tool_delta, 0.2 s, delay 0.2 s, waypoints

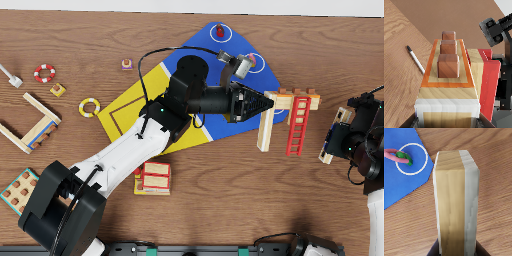R 345 676 249, 4 81 59, 97 12 -23, 15. L 171 613 295, 99 13 5, 13 -74 -66, 31. Camera 893, 3 93 36, 100 -3 0

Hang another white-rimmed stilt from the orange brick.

R507470493510504485485 L486494507497494497491
